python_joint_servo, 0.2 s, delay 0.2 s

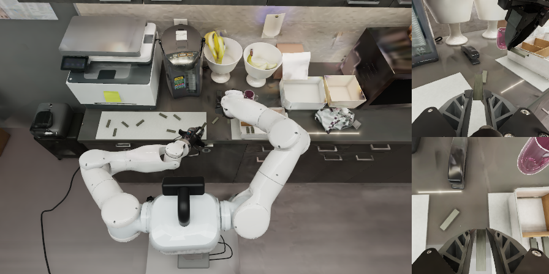R joints 36 -60 -54 -88 163 28 -37, 557 -203 91, 39 -3 -92, -4 -100 2, 11. L joints 21 -51 6 -117 -82 8 47, 474 -53 83, 76 -50 -41, -55 -84 0, 13. Camera -158 -44 1167, 48 -3 -88, -3 -100 2
right.servo_j([0.621, -1.041, -0.935, -1.539, 2.847, 0.495, -0.654])
right.gripper.move(0.011)
left.servo_j([0.370, -0.885, 0.097, -2.041, -1.440, 0.133, 0.823])
left.gripper.move(0.013)

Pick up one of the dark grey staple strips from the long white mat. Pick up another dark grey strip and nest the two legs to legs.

right.servo_j([0.632, -0.976, -0.920, -1.570, 2.943, 0.417, -0.778])
right.gripper.move(0.008)
left.servo_j([0.406, -1.146, 0.078, -1.916, -1.464, 0.130, 1.005])
left.gripper.move(0.008)
